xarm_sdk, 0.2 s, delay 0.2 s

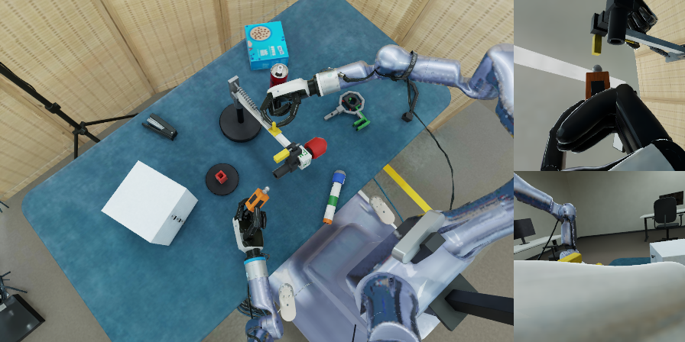R 464 11 243, -45 89 7, 87 46 -18, 8, tips -19 97 105, -41 104 134, -31 76 72, -48 78 65, -63 79 55. L 356 173 156, 45 -45 77, 82 -13 -55, 29, tips 10 94 115, 31 117 139, 28 79 84, 44 75 72, 59 76 62. Camera 242 261 920, 22 -19 -96, -65 -76 0
right.set_servo_cartesian([464.4, 11.0, 243.1, -68.2, -78.9, 5.4])
right.set_gripper_position(62)
right.move_thumb(-19.3, 97.0, 105.0)
right.move_index(-40.9, 104.1, 133.9)
right.move_middle(-30.5, 76.3, 72.2)
right.move_ring(-47.6, 78.1, 65.2)
right.move_little(-62.7, 79.4, 54.7)
left.set_servo_cartesian([355.9, 173.4, 156.1, -35.8, 18.4, -111.7])
left.set_gripper_position(235)
left.move_thumb(9.9, 93.7, 115.2)
left.move_index(30.6, 116.7, 139.1)
left.move_middle(28.5, 79.2, 83.7)
left.move_ring(43.7, 74.6, 72.3)
left.move_little(58.9, 76.4, 61.9)

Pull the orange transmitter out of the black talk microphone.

right.set_servo_cartesian([464.3, 11.1, 243.0, -68.3, -78.9, 5.5])
right.set_gripper_position(0)
right.move_thumb(-19.5, 96.9, 105.3)
left.set_servo_cartesian([335.7, 152.0, 133.4, -43.4, -7.6, -107.6])
left.set_gripper_position(0)
left.move_thumb(9.9, 93.7, 115.3)
left.move_index(30.6, 116.6, 139.1)
